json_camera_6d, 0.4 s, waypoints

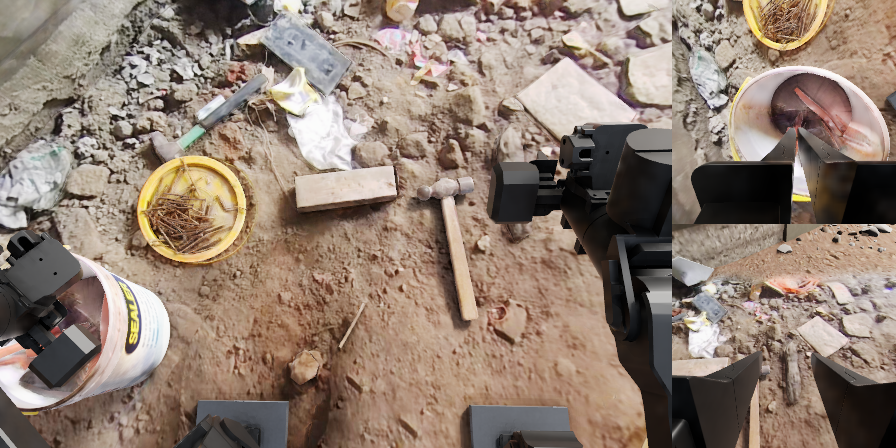R 253 -71 558, 5 -57 82, 100 -1 -7, 44. L -349 96 606, -12 8 99, 70 71 3, 1. Camera 836, -7 -27 -96
{"right": {"position": [0.253, -0.071, 0.558], "rotation": [-0.050, -0.821, -0.569, 0.998, -0.013, -0.069], "gripper": 0.044}, "left": {"position": [-0.349, 0.096, 0.606], "rotation": [0.701, -0.700, 0.141, 0.703, 0.711, 0.033], "gripper": 0.001}}

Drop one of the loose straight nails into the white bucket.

{"right": {"position": [0.252, -0.071, 0.558], "rotation": [-0.049, -0.821, -0.569, 0.998, -0.013, -0.067], "gripper": 0.044}, "left": {"position": [-0.348, 0.096, 0.606], "rotation": [0.702, -0.698, 0.141, 0.702, 0.712, 0.033], "gripper": 0.041}}
